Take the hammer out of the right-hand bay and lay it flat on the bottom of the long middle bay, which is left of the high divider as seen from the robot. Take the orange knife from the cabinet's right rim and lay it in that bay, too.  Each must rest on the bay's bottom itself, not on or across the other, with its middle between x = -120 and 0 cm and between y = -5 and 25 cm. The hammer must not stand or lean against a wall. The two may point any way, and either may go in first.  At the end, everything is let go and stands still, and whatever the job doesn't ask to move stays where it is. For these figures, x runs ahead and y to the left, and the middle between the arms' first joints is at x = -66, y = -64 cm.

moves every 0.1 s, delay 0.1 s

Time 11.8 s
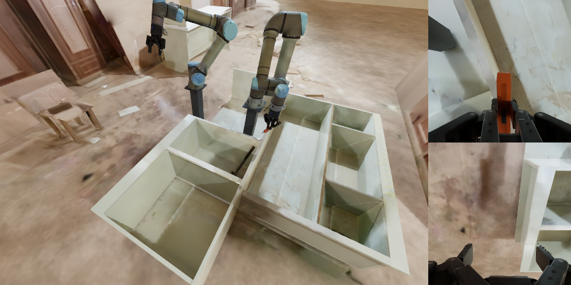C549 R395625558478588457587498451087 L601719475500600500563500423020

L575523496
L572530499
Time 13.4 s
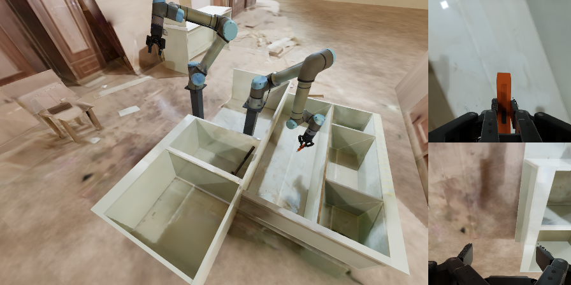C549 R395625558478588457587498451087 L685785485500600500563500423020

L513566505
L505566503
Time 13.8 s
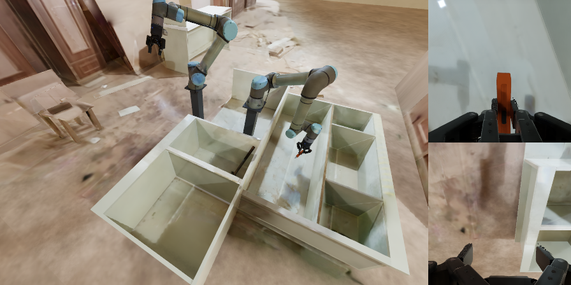C549 R395625558478588457587498451087 L690808486500600500563500423020

L499544502
L499533501
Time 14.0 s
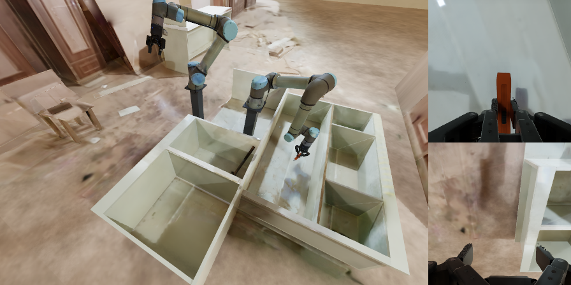C549 R395625558478588457587498451087 L690817486500600500563500423020

L499530502
L500521501
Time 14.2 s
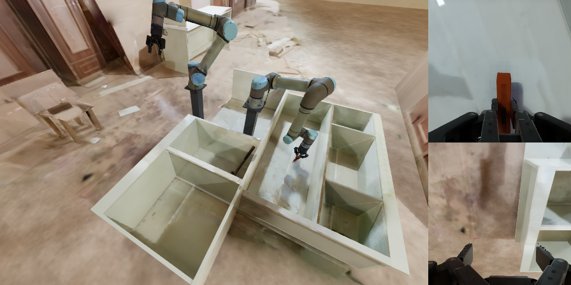C549 R395625558478588457587498451087 L690823486500600500563500423020

L499516501
L499507501500500500531
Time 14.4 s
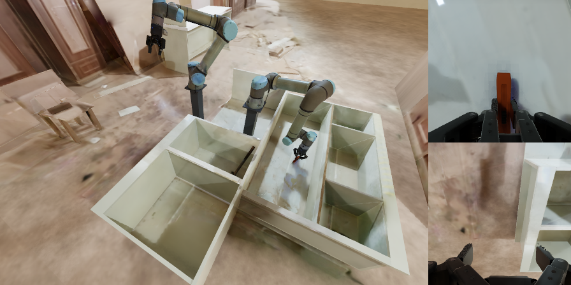C549 R395625558478588457587498451087 L690827486500600500563500423020

L499504502500500500531
L500500501500500500531
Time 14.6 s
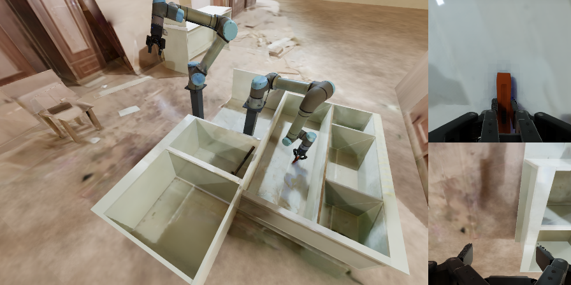C549 R395625558478588457587498451087 L690828486500600500563500423025

L500501501500500500521
L499501501501500500508
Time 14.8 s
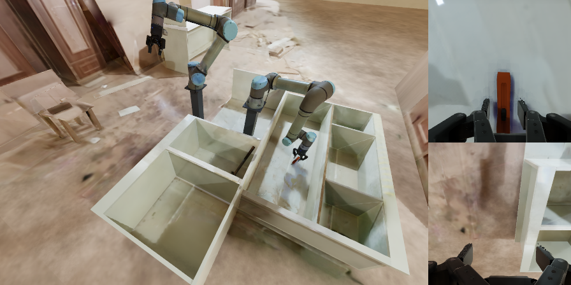C549 R395625558478588457587498451087 L690828486500600500563500423047

hold
hold
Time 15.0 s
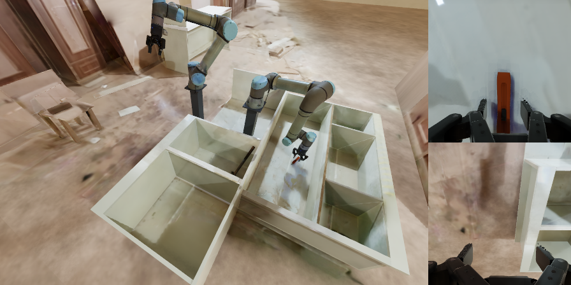C549 R395625558478588457587498451087 L690828486500600500563500423050

hold
hold
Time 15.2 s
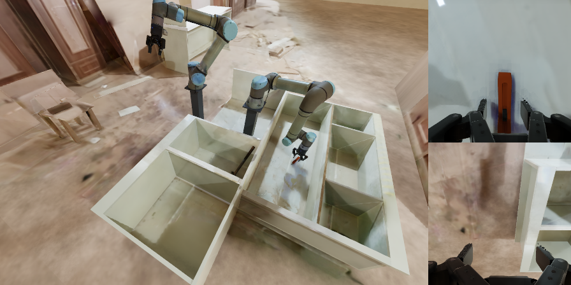C549 R395625558478588457587498451087 L690828486500600500563500423050

L500488500
L500475500
L500450500
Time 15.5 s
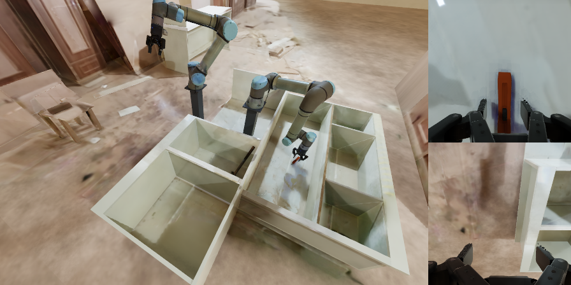C549 R395625558478588457587498451087 L690826486500600500563500423050

L500436500
L496424499
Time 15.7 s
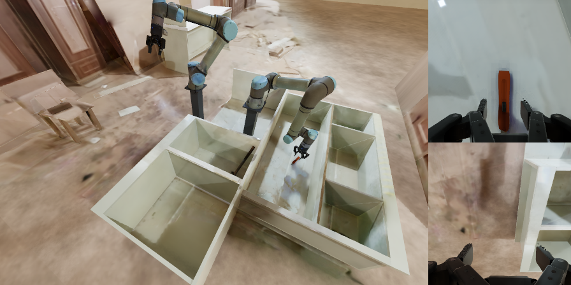C549 R395625558478588457587498451087 L690817486500600501563500423050

L492423497
L484424495500501498500
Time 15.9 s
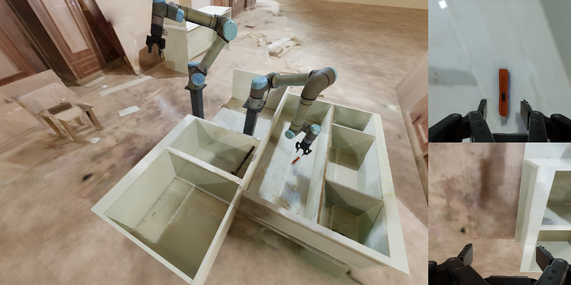C549 R395625558478588457587498451087 L689804486500600501563500423050

L478425493
L468430492501502497500
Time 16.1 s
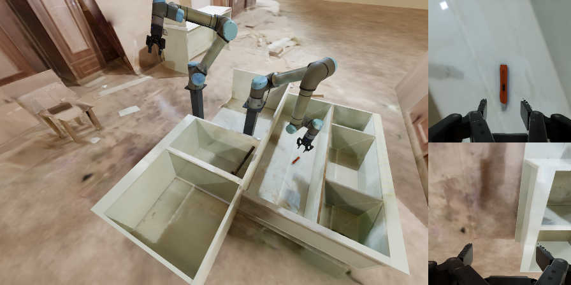C549 R395625558478588457587498451087 L686790485501600501563500422050

L462432490501502497500
L454438489502503496500
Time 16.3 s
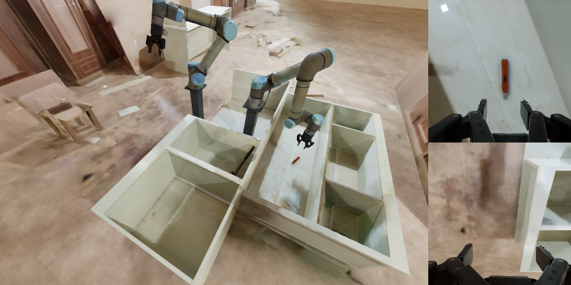C549 R395625558478588457587498451087 L680778484502600501562499422050

L451440488501503496500
L448443488502503496500
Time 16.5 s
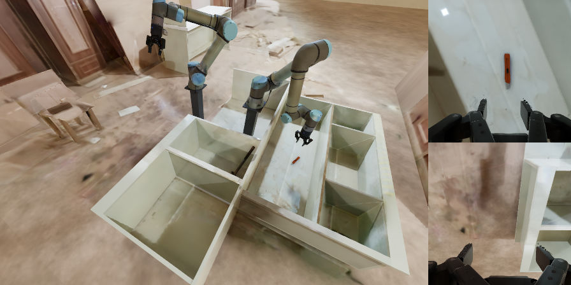C549 R395625558478588457587498451087 L672767482505600502561499420050

L448444488501503496500
L447445487502503496500
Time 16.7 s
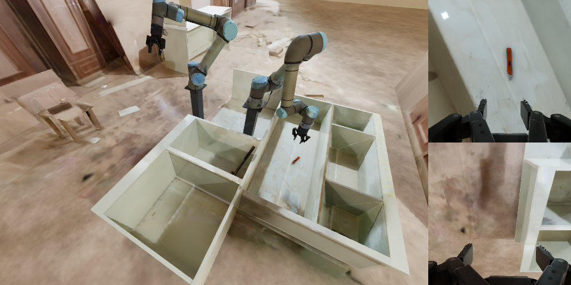C549 R395625558478588457587498451087 L663756480507600503559498419050

L446446487502503495500
L443449485502502495500
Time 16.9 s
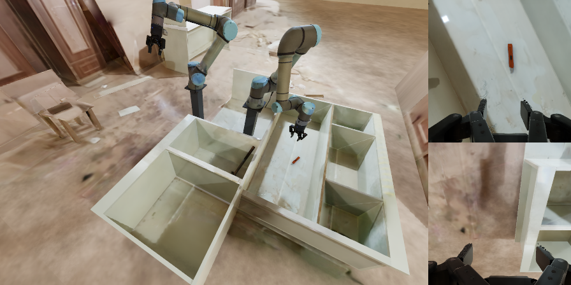C549 R395625558478588457587498451087 L653747477510599504557498418050

L441452485501503495500
L437458484501503496500
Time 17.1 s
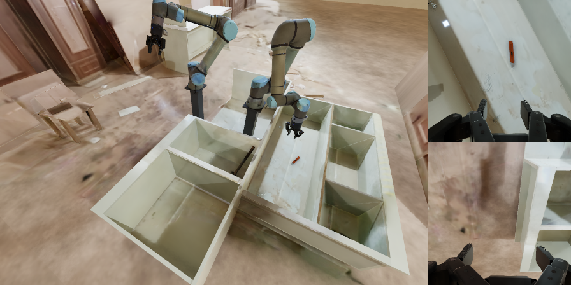C549 R395625558478588457587498451087 L643738474513599505556497417050

L435462483502503496500
L432470481502503495500
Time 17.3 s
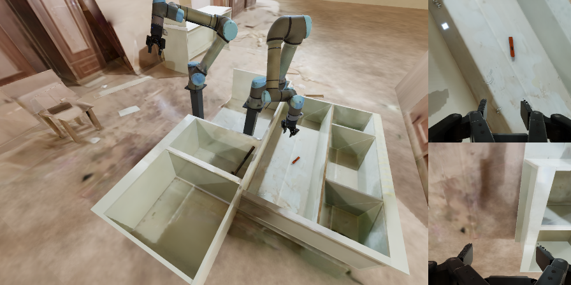C549 R395625558478588457587498451087 L631730472516599505554496416050

L430474479502503495500
L428484479502503495500
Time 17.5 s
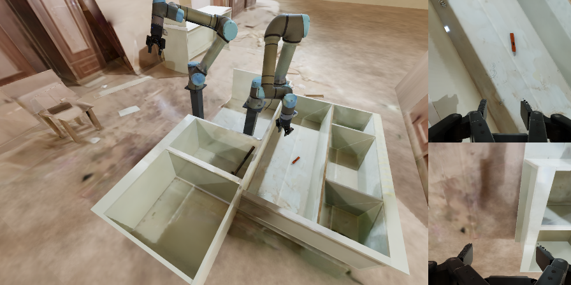C549 R395625558478588457587498451087 L619725468519598507553496415050

L427490478502503496500
L426499478501503496500
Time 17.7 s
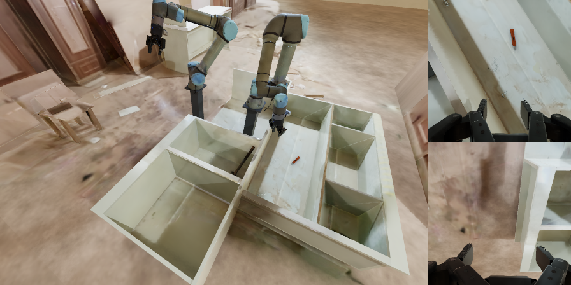C549 R395625558478588457587498451087 L606722464522597508551495414050

L426504478501503496500
L427510478502503495500
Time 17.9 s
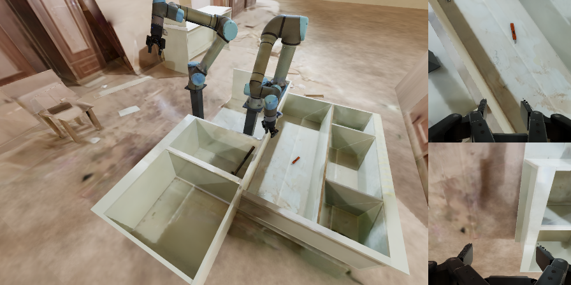C549 R395625558478588457587498451087 L593722460524597508549495413050

L429514479502503495500
L434525482502503495500
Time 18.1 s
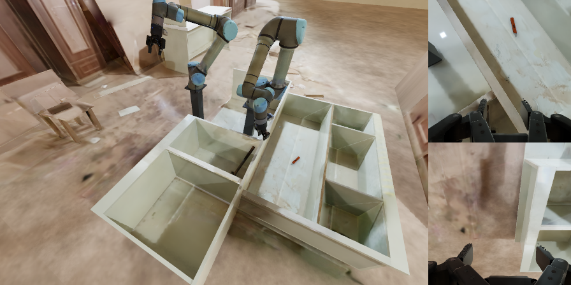C549 R395625558478588457587498451087 L579724456527596508547494412050

L438534486502503495500
L450548492502504495500
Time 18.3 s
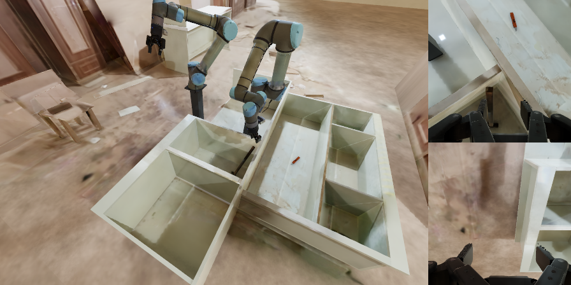C549 R395625558478588457587498451087 L568728453530595509546494411050

L459555496502504495500
L474562502502503496500
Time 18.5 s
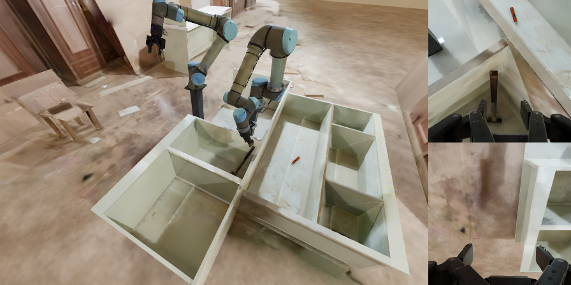C549 R395625558478588457587498451087 L558737452533594510543494410050

L481563505502502496500
L491554507501502497500
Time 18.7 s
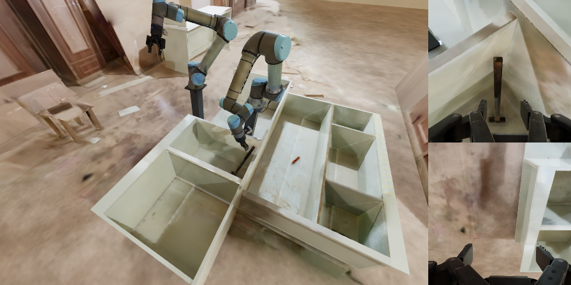C549 R395625558478588457587498451087 L554748452536593510542494409050

L494542506501502497500
L498521503
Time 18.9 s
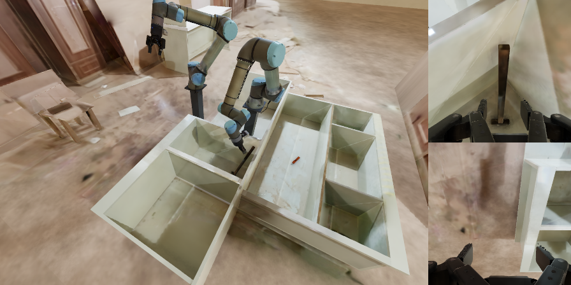C549 R395625558478588457587498451087 L552758453537592510540494409050

L499509502
hold
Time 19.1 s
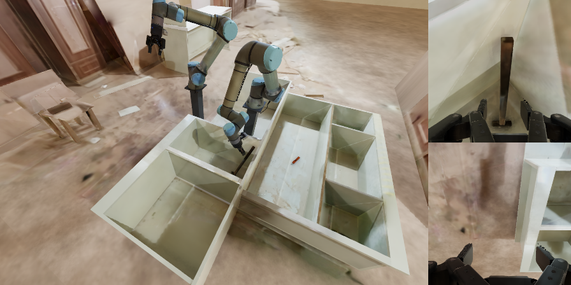C549 R395625558478588457587498451087 L552762454539592511540494408050

hold
L504509500
L509518500
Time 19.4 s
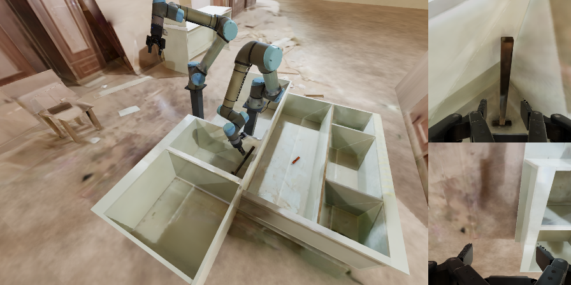C549 R395625558478588457587498451087 L552762454539592510540494408050

L515531501
L519537502500499501500
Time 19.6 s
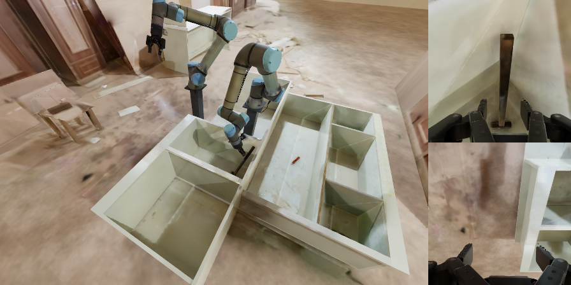C549 R395625558478588457587498451087 L553765454538592510540494408050

L518538503
L516534504
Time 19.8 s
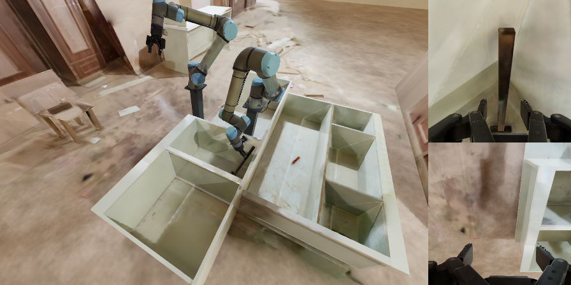C549 R395625558478588457587498451087 L556772454538592510540494409050

L511524504
L509518503
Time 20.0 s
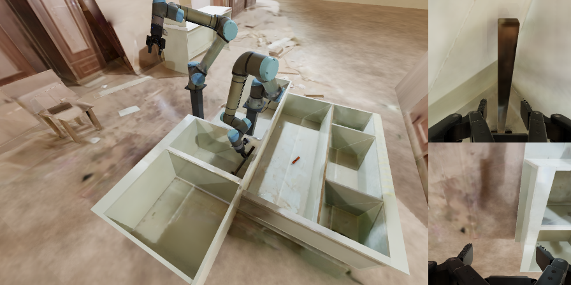C549 R395625558478588457587498451087 L559778454537592510540494409050

L507514502500500499495
L507514502500500499495
